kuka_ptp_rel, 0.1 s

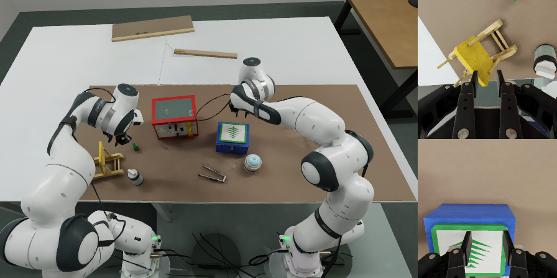R joints 12 16 12 -97 -3 112 32, 574 -115 169, -1 0 -100, -10 -99 0, 43. L joints -19 -29 11 -137 32 97 8, 375 481 241, -8 45 -89, -40 -83 -39, 30. Camera -143 49 1130, 51 0 -86, 0 -100 -1

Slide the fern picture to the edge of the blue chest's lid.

R: PTP_REL {A1 0.32, A2 0.30, A3 -0.02, A4 -0.14, A5 -0.08, A6 0.49, A7 0.57}
R: GRIP(43.7)
L: PTP_REL {A1 -1.61, A2 1.24, A3 -1.61, A4 0.50, A5 1.08, A6 -1.16, A7 3.65}
L: GRIP(30.3)
